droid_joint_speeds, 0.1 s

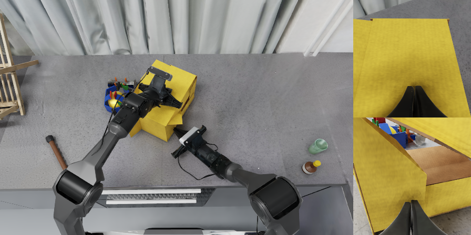R joints 30 105 -43 -18 -45 9, 383 -10 46, 70 66 -26, 69 -72 1, 0. L joints -29 112 -106 -3 39 2, 491 16 154, 65 -38 -66, -50 -86 0, 0. Camera 6 -14 864, 47 0 -88, 0 -100 0

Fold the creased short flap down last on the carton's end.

[-0.08, -0.24, 0.33, -0.09, -0.08, 0.03, 1.00, 0.00, 0.00, 0.00, 0.00, 0.00, 0.00, 1.00]
